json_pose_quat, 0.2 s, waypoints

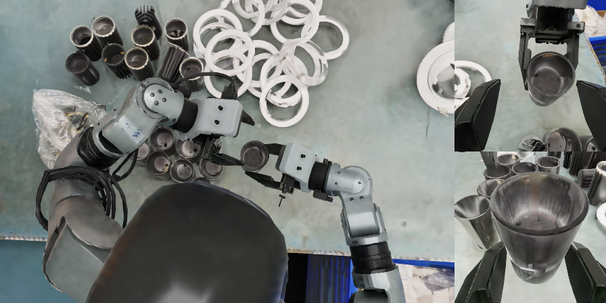R 222 3 101, -7 92 -37, 100 6 -3, 43. L 230 33 164, 11 -81 -58, -99 -13 0, 65. Camera 95 4 734, 19 8 -98, 39 -92 0
{"right": {"position": [0.222, 0.003, 0.101], "rotation": [0.415, -0.574, -0.599, -0.375], "gripper": 0.043}, "left": {"position": [0.230, 0.033, 0.164], "rotation": [0.303, 0.670, -0.584, 0.344], "gripper": 0.065}}

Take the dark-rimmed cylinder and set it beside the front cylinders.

{"right": {"position": [0.201, -0.004, 0.077], "rotation": [0.398, -0.592, -0.585, -0.387], "gripper": 0.030}, "left": {"position": [0.225, 0.066, 0.186], "rotation": [0.314, 0.666, -0.570, 0.363], "gripper": 0.066}}
